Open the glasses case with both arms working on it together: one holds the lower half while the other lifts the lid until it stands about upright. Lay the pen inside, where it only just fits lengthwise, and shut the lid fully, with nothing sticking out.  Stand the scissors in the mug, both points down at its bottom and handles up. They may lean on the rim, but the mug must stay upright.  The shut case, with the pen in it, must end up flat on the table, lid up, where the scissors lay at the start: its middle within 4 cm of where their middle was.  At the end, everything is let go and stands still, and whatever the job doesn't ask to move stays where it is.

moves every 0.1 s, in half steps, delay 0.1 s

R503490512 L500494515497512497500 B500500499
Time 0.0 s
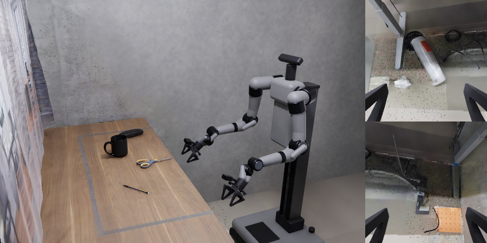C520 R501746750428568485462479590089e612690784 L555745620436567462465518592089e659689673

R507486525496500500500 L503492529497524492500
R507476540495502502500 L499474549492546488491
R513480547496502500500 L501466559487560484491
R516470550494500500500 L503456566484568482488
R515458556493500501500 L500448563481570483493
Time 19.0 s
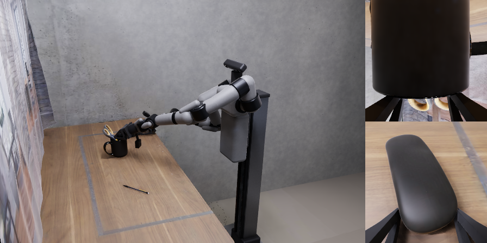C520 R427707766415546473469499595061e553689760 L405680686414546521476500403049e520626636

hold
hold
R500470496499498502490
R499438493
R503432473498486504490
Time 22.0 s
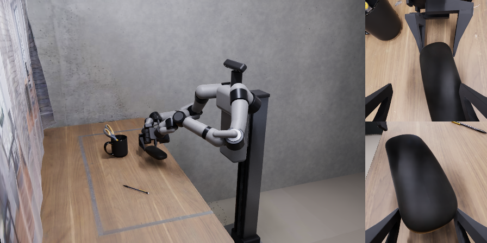C520 R454696675525546415404501473061e518670768 L459679660460571557589517542078e557646595

L516514503522482483500
L509506504513488490500
L503502503507494494500
hold
hold
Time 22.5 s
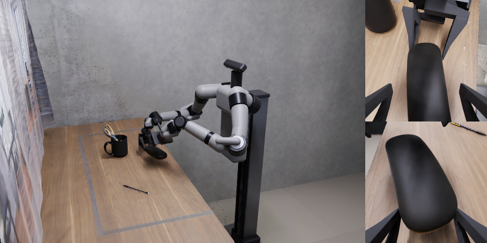C520 R454696675525546415404500472061e518670768 L463680661461566564585500552078e560653596

L497504497
L497504497
L499502497
hold
hold
hold
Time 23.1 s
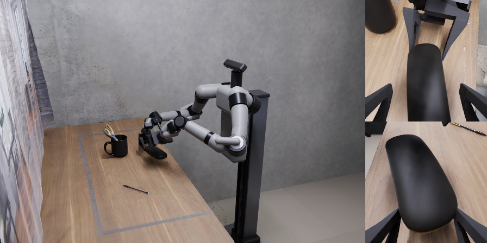C520 R454696675525546415404500472061e518670768 L463680661461566564585500553078e560654596

L505518493500492500500
L506536490501484498500
L511550494502488496500
L509550499501494498500
L503538499
L499528502
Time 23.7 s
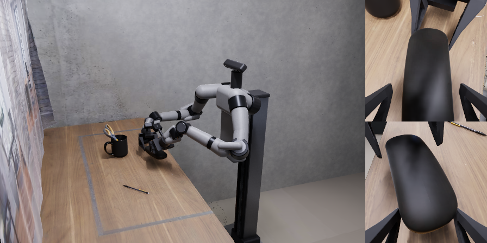C520 R454696675525546415404500472061e518670768 L464689660457567560580497561078e563659597

L494512498
L496502500
L496498500
L495498502
L496498500
L496498500
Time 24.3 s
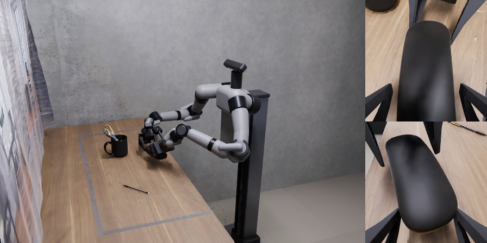C520 R454696675525546415404500472061e518670768 L464692660457567560579497561079e564660598

hold
hold
hold
hold
L499494502501502503500
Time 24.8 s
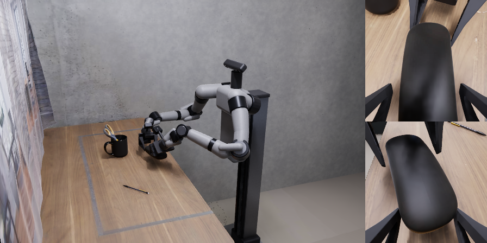C520 R454696675525546415404500472060e518670768 L464692660456567560580498560079e564660598

L500488506502504505500
L500490504500502504460
L501496503499500502460
L500496500500500500460
L500496500500500500460
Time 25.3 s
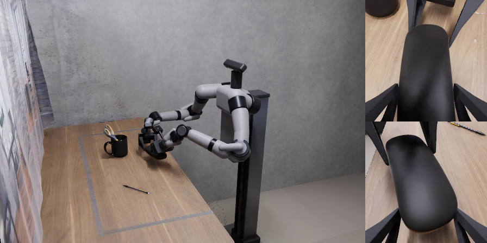C520 R454696675524546415404500472060e518670768 L464692660455566561580499559064e565660598

L500496500500500500460
L501496503500500500460
R502498501497500503490 L500494500503500497490
R502498501495502507490 L500490500506500492490
R500496500490502513490 L498484499511500483490
